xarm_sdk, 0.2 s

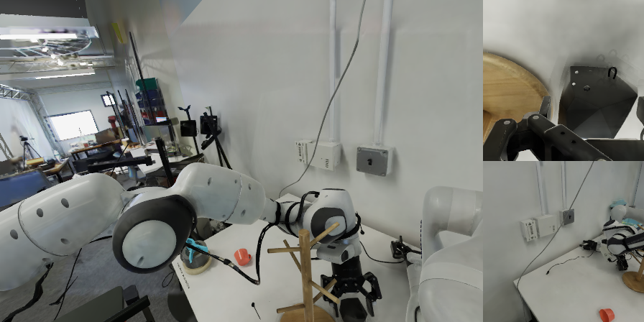R 698 -238 27, -24 -32 -92, 79 -61 1, 85. Camera 317 -420 641, 48 81 -32, 82 -55 -15
arm.set_servo_cartesian([698.4, -238.4, 27.2, 179.5, 23.5, 51.9])
arm.set_gripper_position(833)

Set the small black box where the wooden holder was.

arm.set_servo_cartesian([698.5, -238.4, 27.2, 179.5, 23.4, 51.9])
arm.set_gripper_position(799)
